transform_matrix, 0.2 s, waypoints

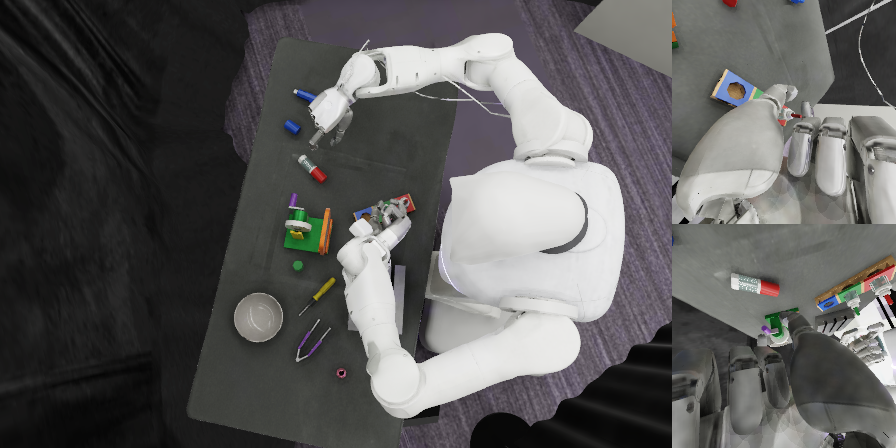R 497 -240 140, 16 35 -92, -85 -43 -31, 39, tips -53 -65 200, -51 -113 198, -28 -72 101, -7 -73 95, 13 -82 86. L 303 -97 136, 24 -91 -33, -95 -29 11, 17, tips -45 76 193, -44 101 192, -26 75 101, -7 77 96, 12 80 85. Camera 393 244 1402, 3 -20 -98, -99 -14 0
right matrix: 0.507 -0.847 0.160 0.497 -0.833 -0.432 0.346 -0.240 -0.224 -0.308 -0.925 0.140; gripper: 0.039; thumb: -0.053 -0.065 0.200; index: -0.051 -0.113 0.198; middle: -0.028 -0.072 0.101; ring: -0.007 -0.073 0.095; little: 0.013 -0.082 0.086
left matrix: 0.197 -0.950 0.241 0.303 -0.283 -0.291 -0.914 -0.097 0.938 0.112 -0.327 0.136; gripper: 0.017; thumb: -0.045 0.076 0.193; index: -0.044 0.101 0.192; middle: -0.026 0.075 0.101; ring: -0.007 0.077 0.096; little: 0.012 0.080 0.085

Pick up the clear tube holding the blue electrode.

right matrix: 0.774 -0.618 0.137 0.532 -0.615 -0.786 -0.065 -0.205 0.148 -0.033 -0.988 0.080; gripper: 0.042
left matrix: 0.199 -0.947 0.252 0.304 -0.282 -0.301 -0.911 -0.096 0.939 0.110 -0.327 0.136; gripper: 0.020; thumb: -0.045 0.077 0.193
